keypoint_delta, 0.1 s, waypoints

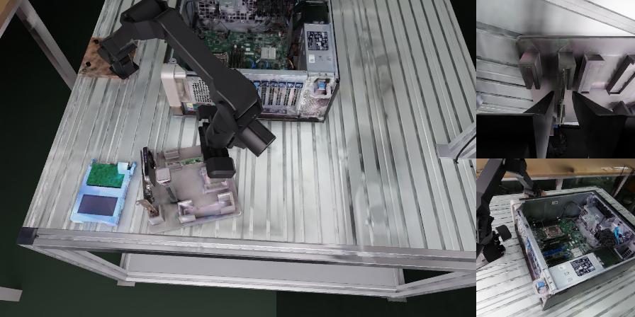R -85 711 373, -39 92 -8, 21 0 -98, 23. Camera 749, 0 89 46, 100 0 0

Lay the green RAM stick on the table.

R499504500498500503500500494
